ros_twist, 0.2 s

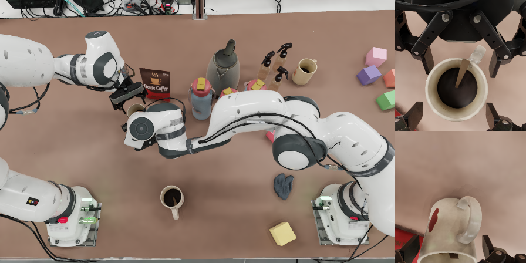R 342 276 80, 47 27 -84, -47 88 2, 86. L 391 295 86, -28 -13 -95, -50 87 2, 85. Camera -89 8 1036, 36 2 -93, -1 -100 -2

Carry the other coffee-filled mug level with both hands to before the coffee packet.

right_twist: {linear: {x: -0.100, y: -0.048, z: 0.141}, angular: {x: 0.00, y: 0.00, z: 0.00}}
right_gripper: {position: 0.086}
left_twist: {linear: {x: 0.014, y: -0.029, z: 0.128}, angular: {x: -0.01, y: 0.02, z: -0.01}}
left_gripper: {position: 0.086}
